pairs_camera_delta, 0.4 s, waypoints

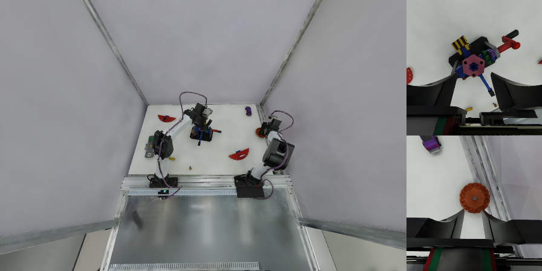R 495 -27 1026, 24 -23 94, 94 30 -17, 45. L -13 -71 988, 35 9 93, 75 57 -33, 86. Camera 970, -2 -49 -87

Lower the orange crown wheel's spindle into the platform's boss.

R: position x=+4 y=-4 z=-1 rotation rx=+0.4 ry=+1.4 rz=+0.4 grip=-1 | L: position x=+0 y=+1 z=+0 rotation rx=-0.3 ry=-0.3 rz=-0.2 grip=+1
